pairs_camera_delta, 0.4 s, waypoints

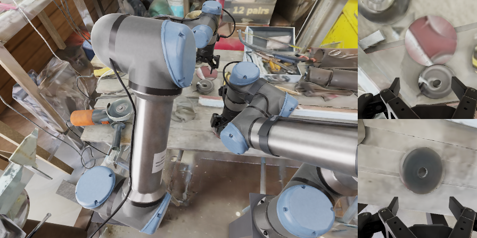R 201 42 793, 6 55 83, 100 -7 -2, 87. L 118 -243 987, -2 57 82, 94 29 -18, 88. Camera 765, -6 -55 -83

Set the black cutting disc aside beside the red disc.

R: position x=+0 y=+0 z=+0 rotation rx=+0.0 ry=+0.0 rz=+0.0 grip=+1 | L: position x=+32 y=+35 z=-25 rotation rx=+0.7 ry=-26.1 rz=-43.4
